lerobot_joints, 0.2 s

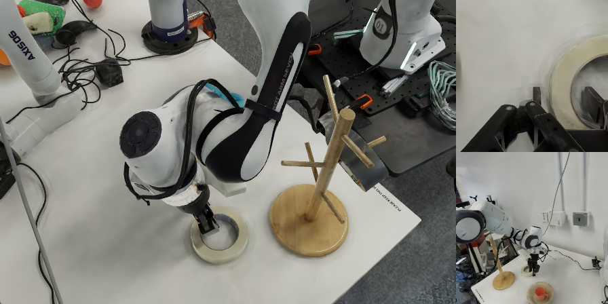R joints 10 51 6 -86 0 123 21, 612 188 17, -26 2 -96, 11 99 0, 51. Camera 761 551 823, -26 -50 -83, -88 47 0
{"j1.pos": 10.0, "j2.pos": 51.1, "j3.pos": 6.4, "j4.pos": -85.7, "j5.pos": 0.4, "j6.pos": 122.9, "j7.pos": 20.9, "grip.pos": 58}

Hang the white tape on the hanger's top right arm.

{"j1.pos": 10.1, "j2.pos": 50.0, "j3.pos": 6.5, "j4.pos": -88.3, "j5.pos": 0.2, "j6.pos": 125.8, "j7.pos": 20.7, "grip.pos": 13}
